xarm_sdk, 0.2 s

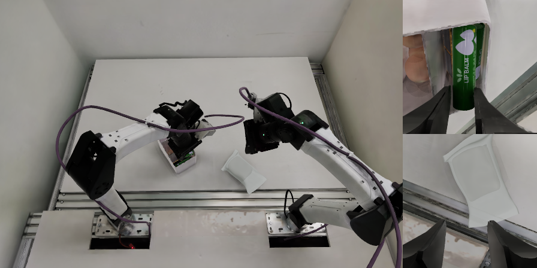R 197 -142 203, 38 32 -87, 32 -93 -20, 38. L 224 99 101, 11 -17 -98, -83 -55 1, 19. Camera -175 21 939, 50 0 -86, -1 -100 -1
right.set_servo_cartesian([197.3, -142.2, 203.2, -166.9, -26.7, 12.8])
right.set_gripper_position(352)
left.set_servo_cartesian([224.4, 98.8, 100.6, 179.5, -11.7, -56.4])
left.set_gripper_position(181)

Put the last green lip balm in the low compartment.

right.set_servo_cartesian([197.3, -142.2, 203.3, -166.9, -26.7, 12.8])
right.set_gripper_position(355)
left.set_servo_cartesian([223.0, 101.8, 86.6, 179.8, -10.8, -56.1])
left.set_gripper_position(0)
